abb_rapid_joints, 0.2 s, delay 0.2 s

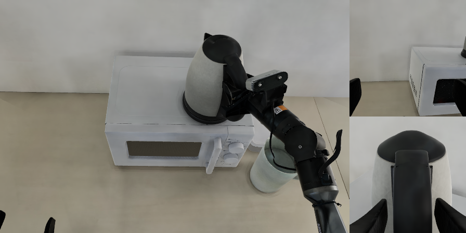R joints 3 82 -84 45 29 -45, 440 -181 445, 87 41 -26, 43 -90 -1, 51. L joints -5 2 -26 -8 30 4, 147 271 353, 99 -14 -2, -14 -99 4, 99. Camera -2 -1 981, 54 -5 -84, -2 -100 4
T_ROB_R: MoveAbsJ [2.9,82.0,-84.3,44.9,29.3,-44.8], vmax, fine, tool0;
T_ROB_R: g_MoveTo 50.5;
T_ROB_L: MoveAbsJ [-5.3,1.7,-25.5,-7.5,29.6,3.8], vmax, fine, tool0;
T_ROB_L: g_MoveTo 99.4;

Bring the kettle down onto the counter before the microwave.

T_ROB_R: MoveAbsJ [3.6,83.3,-84.6,45.1,28.1,-45.3], vmax, fine, tool0;
T_ROB_R: g_MoveTo 29.7;
